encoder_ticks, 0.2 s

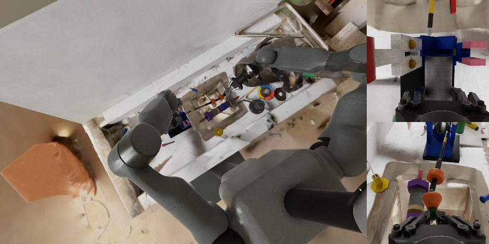R joints 34 29 -104 83 50 15 -53, 429 -219 121, -7 65 -75, 99 11 0, 13. L joints 133 76 -59 -84 -65 27 43, 440 149 109, -16 3 -99, -99 4 16, 48. Camera 264 182 1069, 16 -9 -98, -52 -85 0
2440,2377,861,2991,2615,2219,1443,13,3558,2916,1379,1090,1303,2358,2533,48

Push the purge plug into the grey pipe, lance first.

2424,2420,869,2944,2617,2258,1409,0,3558,2916,1379,1090,1303,2358,2533,37
